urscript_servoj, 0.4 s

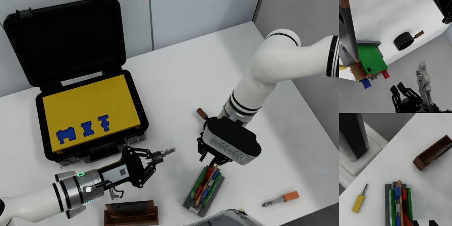R joints 47 70 -142 -83 -84 -61 88, 294 -161 161, -8 27 -96, 79 60 10, 19. L joints -23 -114 100 56 -105 -69 -46, 319 -44 215, 13 -97 -23, 88 0 48, 8. Camera 90 12 841, 45 -17 -88, -35 -94 0
servoj([0.8161, 1.2257, -2.4830, -1.4500, -1.4746, -1.0602, 1.5432]) # right
rq_move(178) # right
servoj([-0.4077, -1.9977, 1.7396, 0.9717, -1.8341, -1.1963, -0.8091]) # left
rq_move(221) # left

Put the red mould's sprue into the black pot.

servoj([0.4672, 1.2306, -2.2369, -1.3448, -1.1439, -0.9828, 1.0762]) # right
rq_move(172) # right
rq_move(255) # left
